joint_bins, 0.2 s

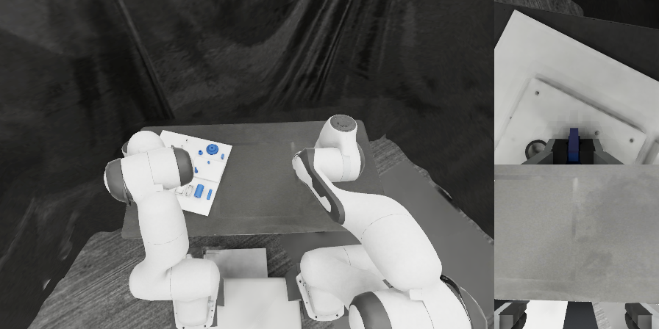R joints 1 -39 0 -158 1 120 46, 334 -243 317, 2 1 -100, -1 -100 -1, 78. L joints -2 33 21 -128 -30 157 -9, 489 449 32, 0 1 -100, 99 13 1, 9. Camera -95 38 1197, 47 -3 -88, -7 -100 -1

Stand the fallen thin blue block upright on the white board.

128 128 128 128 128 128 128 255 128 128 128 128 128 128 128 136
